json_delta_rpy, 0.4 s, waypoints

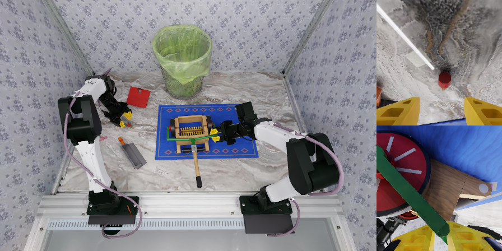R 278 -111 86, 15 73 -66, -90 -18 -40, 10. L 382 311 42, -17 -28 -95, 87 -49 -2, 38. Camera -112 -2 853, 50 0 -87, 0 -100 -1

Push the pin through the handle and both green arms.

{"right": {"position": {"x": 0.1, "y": 0.0, "z": 0.0}, "rotation": {"roll": 0.0, "pitch": -0.1, "yaw": 0.0}, "grip": 0.00}, "left": {"position": {"x": 1.9, "y": -2.6, "z": -23.2}, "rotation": {"roll": -0.5, "pitch": -0.8, "yaw": -0.8}, "grip": 0.40}}
